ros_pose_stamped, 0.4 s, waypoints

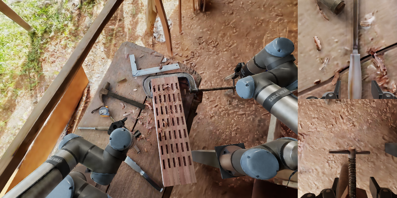R 398 -471 117, 0 0 -100, -100 5 0, 50. L 158 131 41, 0 0 -100, 56 -83 0, 50. Camera 113 40 897, 30 -4 -95, -13 -99 0
right_pose: {position: {x: 0.3982, y: -0.4713, z: 0.1172}, orientation: {x: 0.689, y: -0.724, z: 0.001, w: 0.001}}
right_gripper: {position: 0.0505}
left_pose: {position: {x: 0.1584, y: 0.1314, z: 0.0413}, orientation: {x: -0.956, y: -0.294, z: 0.001, w: 0.001}}
left_gripper: {position: 0.0498}

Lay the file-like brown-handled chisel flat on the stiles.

right_pose: {position: {x: 0.3981, y: -0.4713, z: 0.1170}, orientation: {x: 0.689, y: -0.724, z: 0.001, w: 0.001}}
right_gripper: {position: 0.0503}
left_pose: {position: {x: 0.1575, y: 0.1314, z: 0.0185}, orientation: {x: -0.957, y: -0.291, z: 0.001, w: 0.001}}
left_gripper: {position: 0.0499}
